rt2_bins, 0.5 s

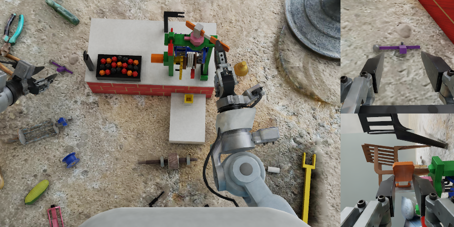R 480 -100 388, 99 15 1, 1 -1 -100, 23. L 544 390 74, 62 -38 -69, -50 -87 4, 49. Camera 104 12 1201, 26 0 -97, -1 -100 0

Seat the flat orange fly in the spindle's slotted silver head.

0 134 137 128 128 128 128 255 128 128 128 128 128 128 130
